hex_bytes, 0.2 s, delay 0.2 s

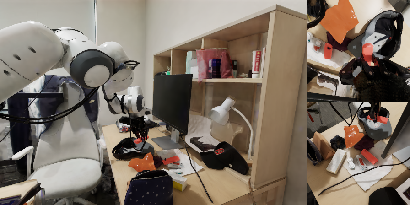R -77 368 906, 10 98 18, -82 -2 58, 34. Camera 469, 0 14 99, 100 -2 0

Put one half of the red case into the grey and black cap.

84B86C8EB7C67FC6F7FFF
